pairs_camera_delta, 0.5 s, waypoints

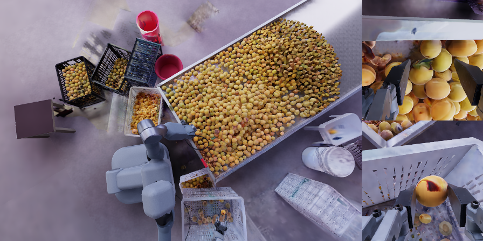R 328 715 1160, 40 -53 75, 92 26 -30, 37. L 29 27 1341, -7 -18 98, -57 -80 -19, 53. Camera 1417, 1 -11 -99

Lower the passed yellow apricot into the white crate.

R: position x=+5 y=+22 z=+5 rotation rx=-1.1 ry=-0.2 rz=+2.0 grip=-5 | L: position x=+1 y=-1 z=+0 rotation rx=+0.2 ry=+0.0 rz=+0.0 grip=+1
